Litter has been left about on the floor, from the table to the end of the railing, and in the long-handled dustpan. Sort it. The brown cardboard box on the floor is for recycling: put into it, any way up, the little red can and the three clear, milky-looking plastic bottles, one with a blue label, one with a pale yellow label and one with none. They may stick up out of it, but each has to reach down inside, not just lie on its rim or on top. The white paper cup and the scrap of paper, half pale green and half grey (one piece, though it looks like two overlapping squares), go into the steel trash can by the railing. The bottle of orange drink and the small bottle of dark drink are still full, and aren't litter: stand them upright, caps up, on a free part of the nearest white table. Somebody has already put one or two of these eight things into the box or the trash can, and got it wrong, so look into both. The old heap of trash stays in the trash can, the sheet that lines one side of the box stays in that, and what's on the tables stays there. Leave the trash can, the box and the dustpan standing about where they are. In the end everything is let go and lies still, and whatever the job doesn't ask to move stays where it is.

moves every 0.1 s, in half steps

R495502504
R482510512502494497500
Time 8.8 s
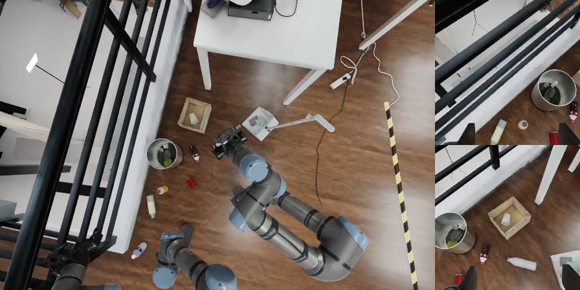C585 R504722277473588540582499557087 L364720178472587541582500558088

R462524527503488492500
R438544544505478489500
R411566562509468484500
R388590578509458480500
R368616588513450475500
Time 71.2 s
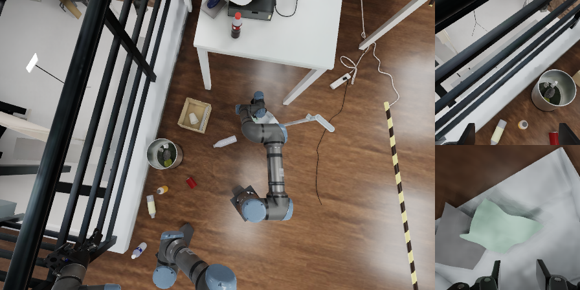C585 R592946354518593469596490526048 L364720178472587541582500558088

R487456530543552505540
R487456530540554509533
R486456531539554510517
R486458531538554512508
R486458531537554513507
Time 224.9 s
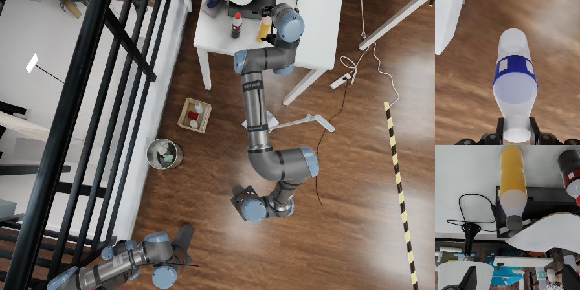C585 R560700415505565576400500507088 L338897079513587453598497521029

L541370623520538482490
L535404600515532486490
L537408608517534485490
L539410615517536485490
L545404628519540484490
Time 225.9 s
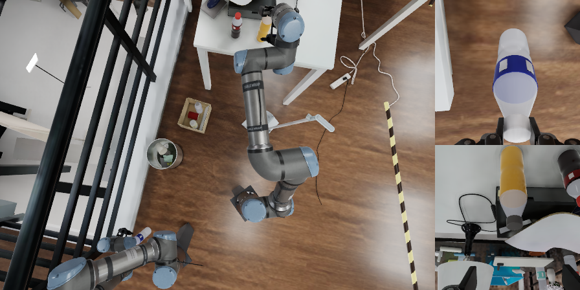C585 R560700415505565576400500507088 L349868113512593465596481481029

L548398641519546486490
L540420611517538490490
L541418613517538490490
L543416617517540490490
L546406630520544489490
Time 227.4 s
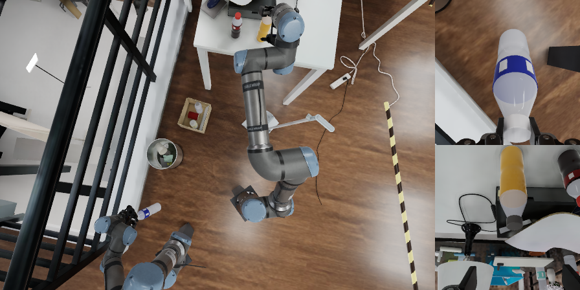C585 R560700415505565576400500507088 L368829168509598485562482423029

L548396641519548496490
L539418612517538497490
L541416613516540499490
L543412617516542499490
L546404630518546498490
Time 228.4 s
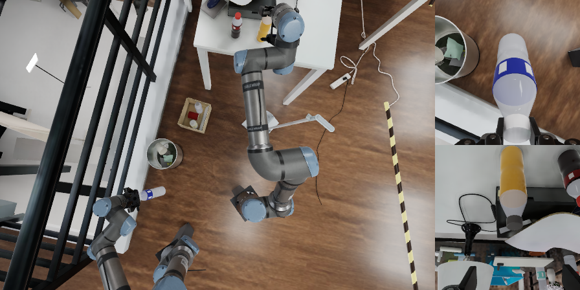C585 R560700415505565576400500507088 L380803204507600498522496403029

L531438582512528501490
L522458556507520500490
L514476532504512501490
L507488517503506499490
L504494508
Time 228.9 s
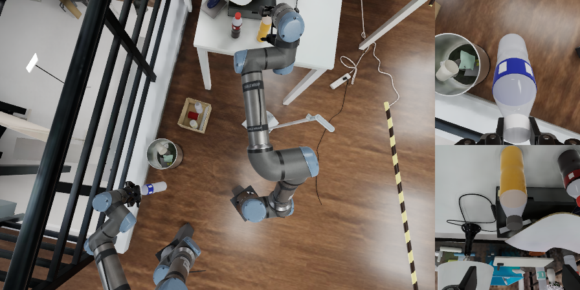C585 R560700415505565576400500507088 L383797212507600501512500401029

L502496504
hold
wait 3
L497500508501502503490
L488500531502510504490
L477502569505520506490
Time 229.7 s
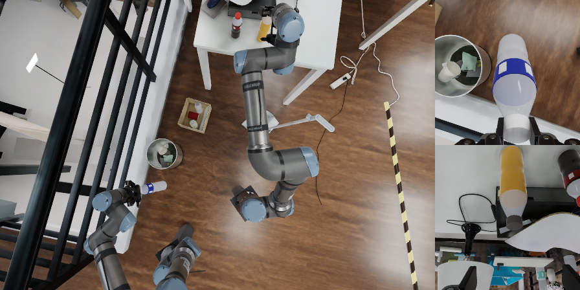C585 R560700415505565576400500507088 L383796214507600502510501401029

L463508613509534508490
L455518663514548512490
L452530713519564515490
L457546758521576519490
L471542714519562515490
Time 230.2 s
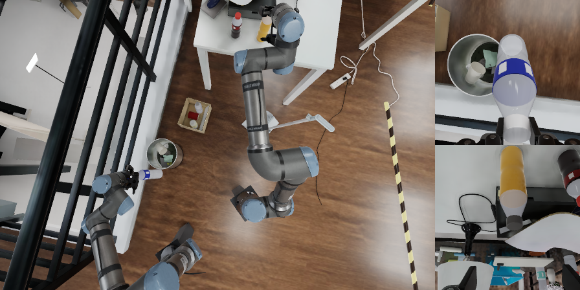C585 R560700415505565576400500507088 L376799239502600508484508402029

L484560740519570518490
L503580765521576519490
L509570715517562517490
L530594747521572519490
L555618767523580523490
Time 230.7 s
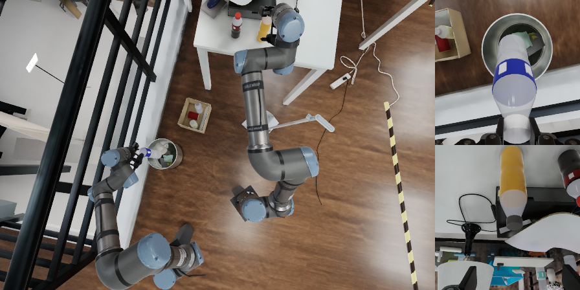C585 R560700415505565576400500507088 L376809274497598519449515415029

L552600716518566520490
L579626737521574522490
L564598671515554517490
L592626693518564520490
L623650705520572524490
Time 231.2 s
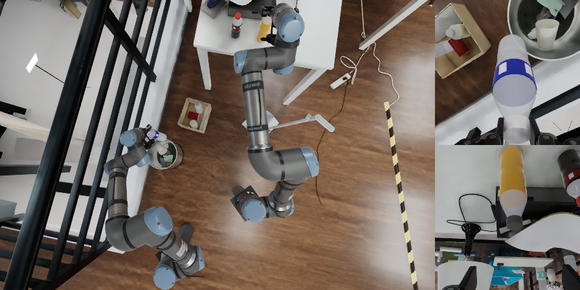C585 R560700415505565576400500507088 L386825307495595530422515440029

L606626666518560520490
L633648670518566523490
L651660661520568524490
L624630623516554519490
L639638616518556520490
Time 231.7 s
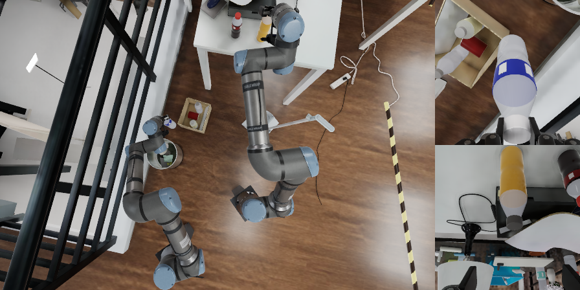C585 R560700415505565576400500507088 L406846332497591540405509471029

L640638600518554520490
L641636588518552520490
L631624571516546519490
L604596550513534514490
L569566531509522508490
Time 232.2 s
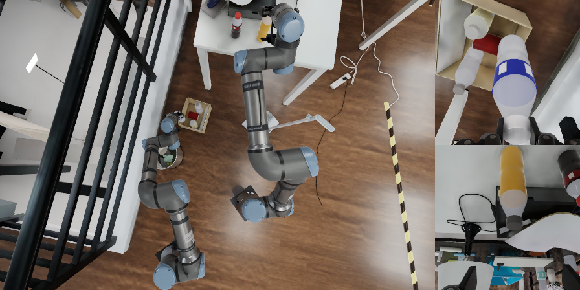C585 R560700415505565576400500507088 L425864345499588548400502496029

L540540516504514505490
L520522506503506502490
L509512504
L504508501
L502506501
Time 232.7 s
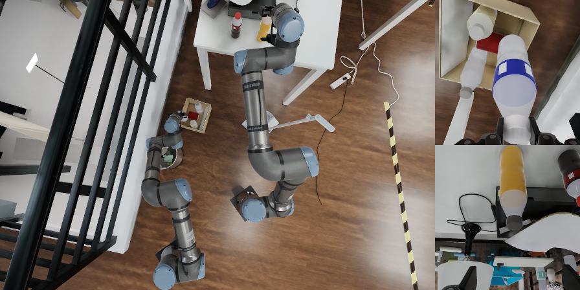C585 R560700415505565576400500507088 L429868346500587550400500500029

L500504500
hold
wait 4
L500512500497502501490
L500524500494502501490
L501536503492502502490
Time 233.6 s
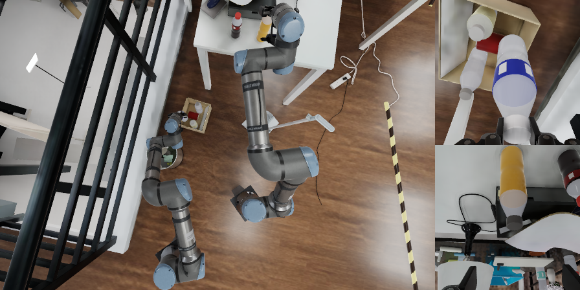C585 R560700415505565576400500507088 L429869347500587549400500500029

L501534503492502502490
L502538501494502501490
L503542502494502501490
L502544501494502501490
L502540501
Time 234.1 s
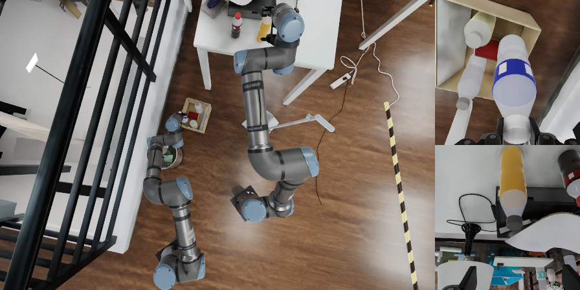C585 R560700415505565576400500507088 L429875347500589547400500501029

L502540501
L502542501
L502546501497502501490
L502540501
L502542501
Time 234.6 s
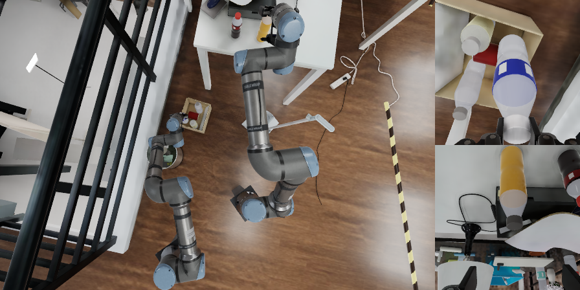C585 R560700415505565576400500507088 L429881347500589545400499501029

L503542499
L503546499
L503540499
L502540501
L502542501
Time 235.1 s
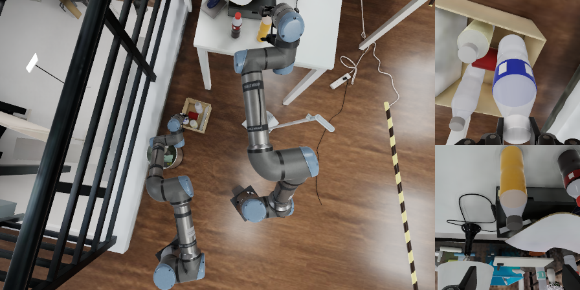C585 R560700415505565576400500507088 L429887347500589545400499501029

L500544500
L500538500
L500540500
L500542500
L500544500
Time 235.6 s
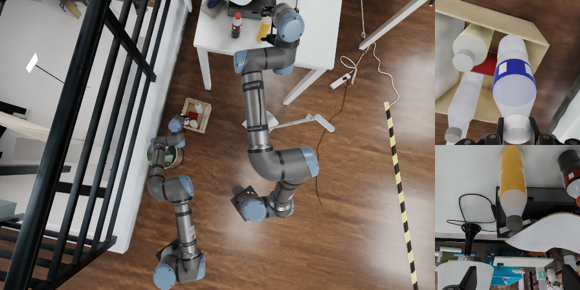C585 R560700415505565576400500507088 L429894347500589545400499501029

L500538500
L500540500
L502542501
L502544501
L500538500
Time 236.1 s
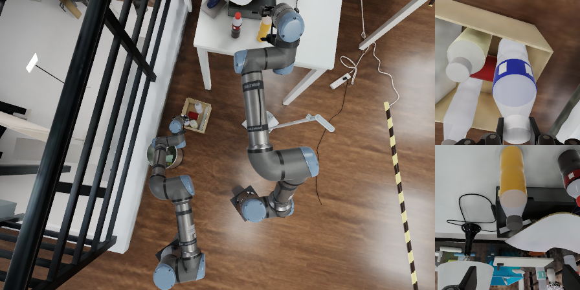C585 R560700415505565576400500507088 L429900347500589545400499501029

L500540500
L501542498
L501546498
L501540498
L500534500
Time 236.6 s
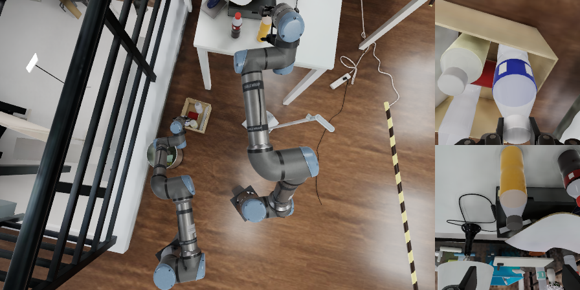C585 R560700415505565576400500507088 L429906347500589545400499501029

L500528500
L500522500
L500518500
L501512498497500501516
L501508498497500501516
